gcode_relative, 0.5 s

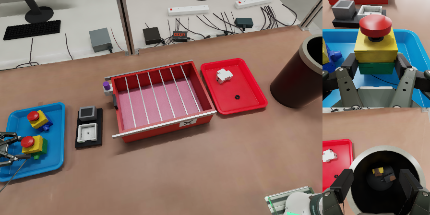R 543 -770 359, 50 -6 -86, -11 -99 0, 82. L 473 499 57, 1 -89 -46, -100 -2 0, 63. Camera 143 -7 790, 47 -10 -88, -22 -98 -1

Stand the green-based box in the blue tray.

T1 G91 G1 X0.0 Y0.0 Z0.0 A0.0 B0.0 C0.0 S82.6
T2 G91 G1 X0.0 Y2.1 Z-17.6 A0.3 B-0.2 C0.1 S22.3
